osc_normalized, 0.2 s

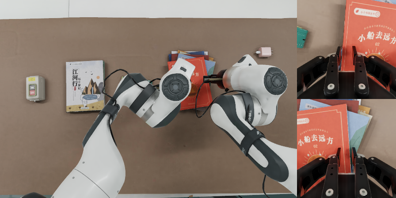R 629 -253 62, 25 18 -95, 6 -98 -17, 26. L 608 -98 61, 21 -12 -97, 22 -96 16, 26. Camera 455 11 861, 11 0 -99, -1 -100 0

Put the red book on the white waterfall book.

[0.002, -0.002, 0.002, 0.000, 0.000, 0.000, 0.40, 0.000, 0.000, 0.000, 0.000, 0.000, 0.000, 0.40]
